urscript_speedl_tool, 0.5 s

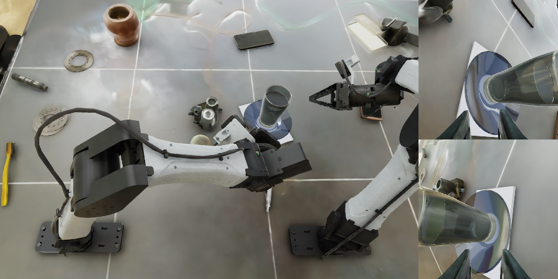R 328 607 447, -81 51 27, 58 72 39, 25. L 140 606 328, 9 54 83, 59 -70 39, 25. Camera 720, 4 89 46, 100 -4 0

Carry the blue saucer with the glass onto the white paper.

halt
